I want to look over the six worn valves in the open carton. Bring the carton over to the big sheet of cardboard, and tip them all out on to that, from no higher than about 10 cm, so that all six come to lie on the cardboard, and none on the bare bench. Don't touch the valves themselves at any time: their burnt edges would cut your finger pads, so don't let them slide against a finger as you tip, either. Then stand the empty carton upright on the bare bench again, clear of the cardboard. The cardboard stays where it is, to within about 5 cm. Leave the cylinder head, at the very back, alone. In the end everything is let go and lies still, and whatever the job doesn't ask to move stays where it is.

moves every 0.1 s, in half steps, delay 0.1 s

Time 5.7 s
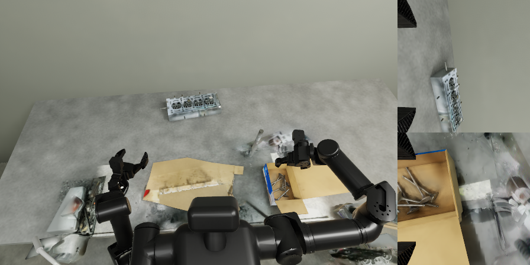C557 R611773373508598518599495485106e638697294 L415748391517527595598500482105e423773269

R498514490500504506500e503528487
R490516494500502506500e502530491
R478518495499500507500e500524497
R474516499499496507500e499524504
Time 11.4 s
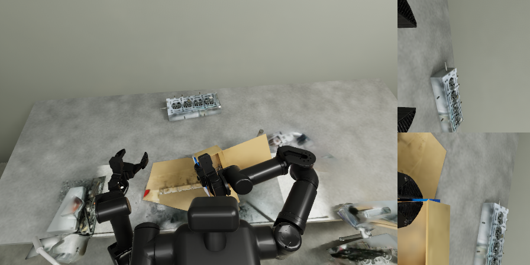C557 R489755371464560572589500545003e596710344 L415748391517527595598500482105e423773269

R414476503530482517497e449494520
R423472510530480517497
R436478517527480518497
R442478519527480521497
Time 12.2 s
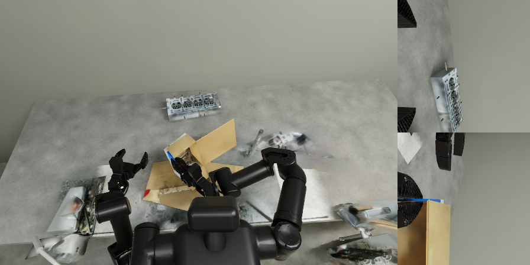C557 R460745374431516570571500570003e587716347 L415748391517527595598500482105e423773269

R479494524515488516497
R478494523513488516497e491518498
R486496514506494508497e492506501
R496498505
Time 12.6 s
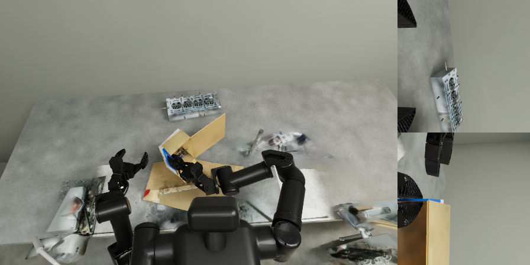C557 R456744378423502564564500577003e587721346 L415748391517527595598500482105e423773269

R498492499
R498492499
R498492499
R498490499
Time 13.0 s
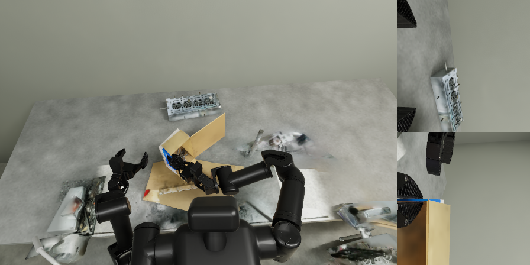C557 R456745379423502564564500577003e586721346 L415748391517527595598500482105e423773269

R498492499
R497492500
R499496502
hold
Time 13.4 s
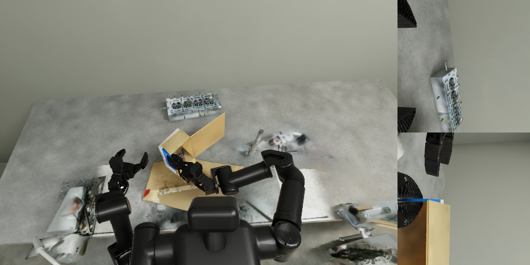C557 R455744378423501564564500577003e587721346 L415748391517527595598500482105e423773269

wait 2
R523494483506500508497
R544490464513500516497
R552506460514500520497
R547512464516500521497
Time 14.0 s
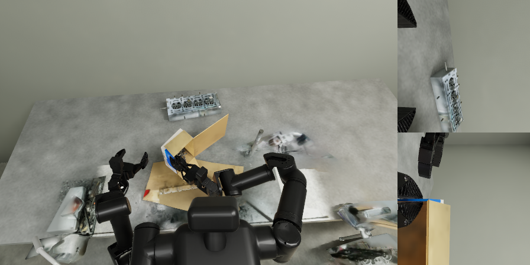C557 R461740374423488563564499577003e590724344 L415748391517527595598500482105e423773269

R536516476511502518497
R529518485508502512497
R522512487508500509497
R519512490505500507497
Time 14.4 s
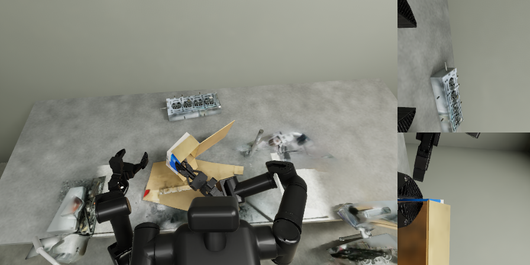C557 R467740368426472561563500577003e592733340 L415748391517527595598500482105e423773269

R515512492505502507497
R515510492505502507497
R513510490505500507497e495510496
R512506489505500507497e494510498
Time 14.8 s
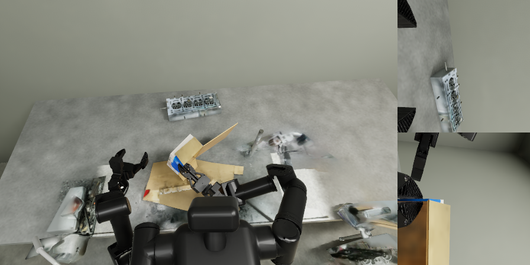C557 R471741366428465560564500577003e592737338 L415748391517527595598500482105e423773269

R510512488506500505497
R512512489505500507497
R513514490505500507497
R513512490506500508497
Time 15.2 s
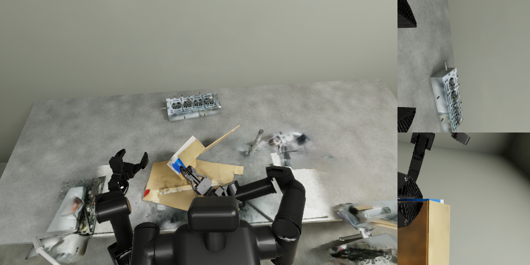C557 R473742364430458557563500577003e592740337 L415748391517527595598500482105e423773269

R518514489508502509497
R519518487507502511497
R520522486508500512497
R520524486510500513497
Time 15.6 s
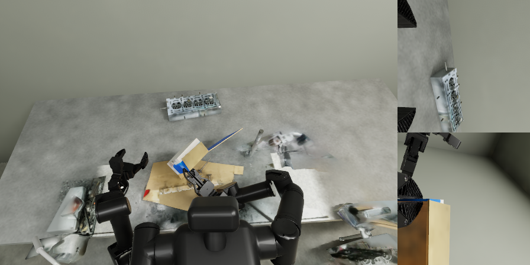C557 R477742360434447554563500578003e590744334 L415748391517527595598500482105e423773269

R512520495503502505497
R502514501
R500506503
R500506503
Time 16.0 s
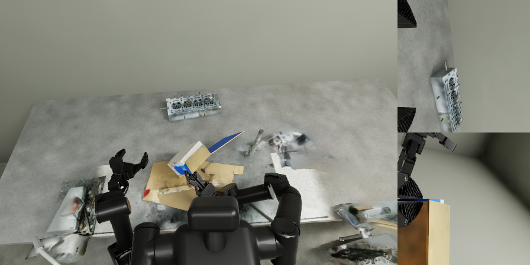C557 R479744359437443552563500577003e589748332 L415748391517527595598500482105e423773269

R500506503
R500506503
R502506501
R502506501
R502504501
R502504501
R500504500
R500504500
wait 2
R500482506
R499462510498502499497
R497438531492504491497
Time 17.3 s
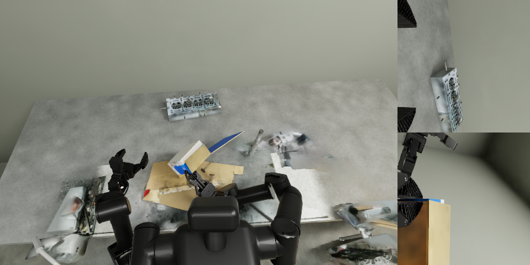C557 R479744360436445554564501576003e590746333 L415748391517527595598500482105e423773269

R490418546489502485497
R489418572484504479497
R486430591476506472497
R486448593475506471497e519376537
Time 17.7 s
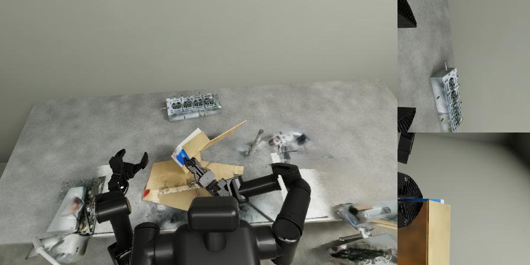C557 R478735375433465565569501572003e597731338 L415748391517527595598500482105e423773269

R484460589476504472497e505380531
R483482585476502469497
R485490582475502471497
R489498575474500472497
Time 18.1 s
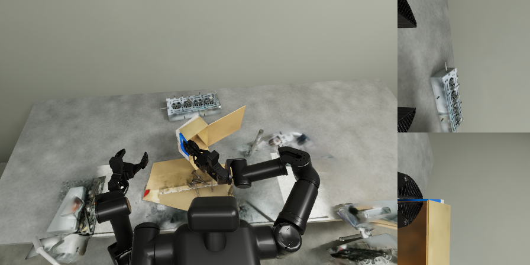C557 R476735395432499573573501568003e599709343 L415748391517527595598500482105e423773269

R489502569474498472497
R489512559475494471497
R488514551475490471497e468422507
R495518540475488471497e462424504
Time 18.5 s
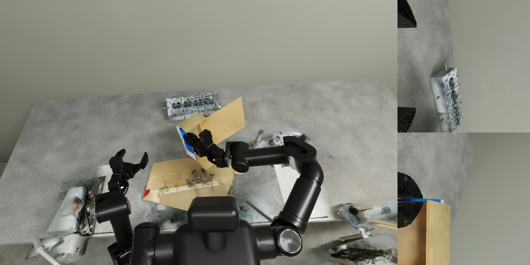C557 R476744408434533567572502570003e596695344 L415748391517527595598500482105e423773269

R497520531478484468497
R502524520478482468497
R503524515479482469497
R504526508480480468497
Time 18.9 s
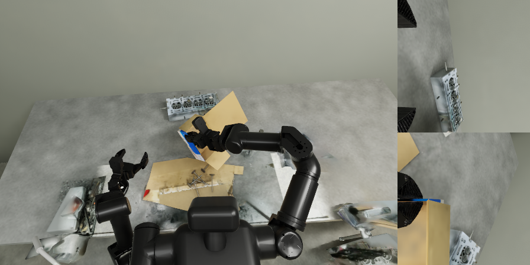C557 R477753412438562549563502577003e587683345 L415748391517527595598500482105e423773269

R504528501482478466497
R504526501485478469497
R504528501486480470497
R504530501489482472497
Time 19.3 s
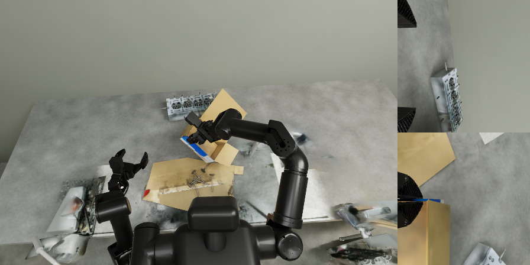C557 R480762410450582528551502586003e572677347 L415748391517527595598500482105e423773269

R502530501491484474497
R499514504496492486497
R492500506e490508502
R495496503
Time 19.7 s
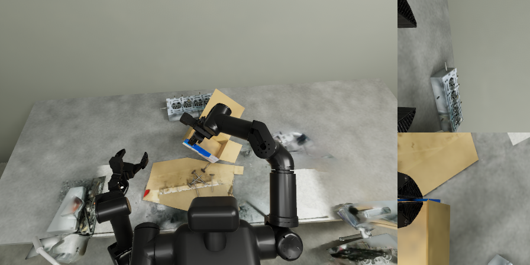C557 R481767410460590519544500590003e560676347 L415748391517527595598500482105e423773269

R490494499
R489492501
R490492499
R492494501
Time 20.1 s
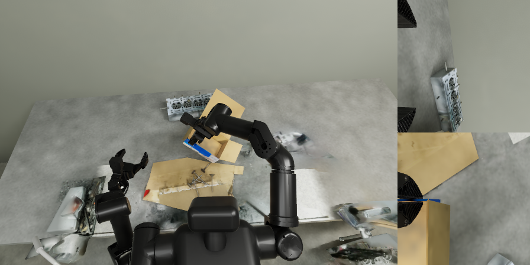C557 R481767410460590519544501590003e560677348 L415748391517527595598500482105e423773269

R494496500
R496498499
hold
hold
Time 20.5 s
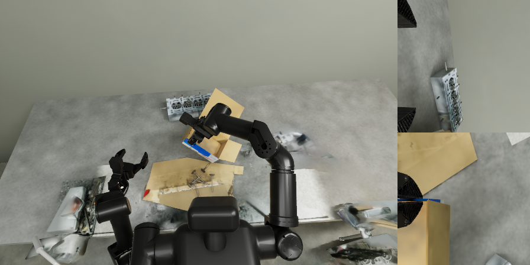C557 R480767410460589519544500590003e560677348 L415748391517527595598500482105e423773269

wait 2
R497512500
R496526499
R490536487
R487538478
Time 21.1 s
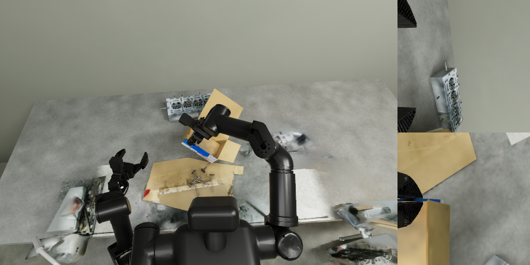C557 R479769411459589520544500590003e560679348 L415748391517527595598500482105e423773269

R480528468e506526508
R477518465e506524508
R473508464
R476504464
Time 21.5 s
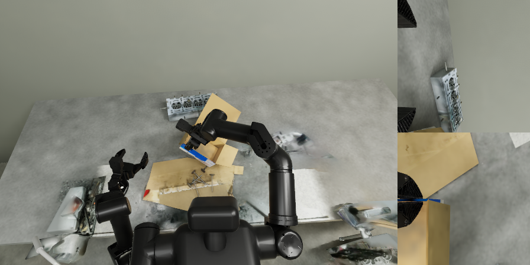C557 R475773405460589520544499590003e560682349 L415748391517527595598500482105e423773269

R479504466
R477504465
R478504468e499516504
R477504465e500520506
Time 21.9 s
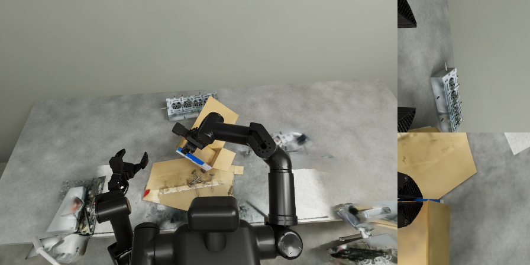C557 R471773400460589521544499590003e559682349 L415748391517527595598500482105e423773269

R477504465
R482504469
R488504480
R491506482
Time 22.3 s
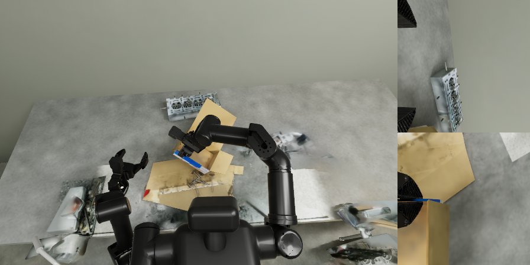C557 R467773395460589521544499590003e559684350 L415748391517527595598500482105e423773269

R499490492e506508502
R504476498e507502501
R505458507
R506450508
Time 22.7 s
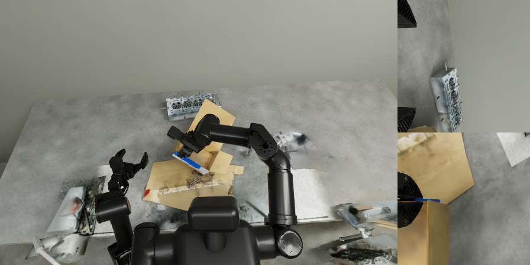C557 R467770394460590519543500590003e559684350 L415748391517527595598500482105e423773269

R502464507
R500486506
hold
hold
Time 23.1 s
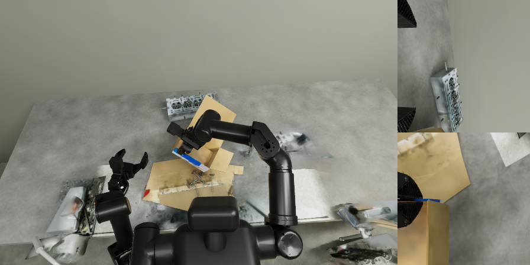C557 R467764395459589520543500590003e559682349 L415748391517527595598500482105e423773269

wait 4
Re508528509
Re511558515
R497500497e508572515
R497498497e502576513
R505502504e497584510
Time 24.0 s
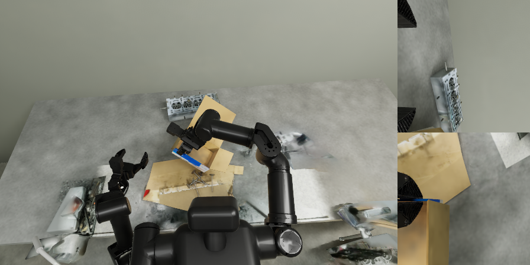C557 R466764394459589519543500590003e560690351 L415748391517527595598500482105e423773269

R510506506e490588505
R509506505
R512504510
R518504513
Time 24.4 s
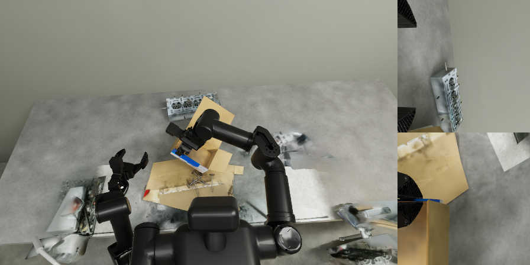C557 R465764393458589518542501591003e559699352 L415748391517527595598500482105e423773269

R513504509
R506500505
R502494504
R500496503
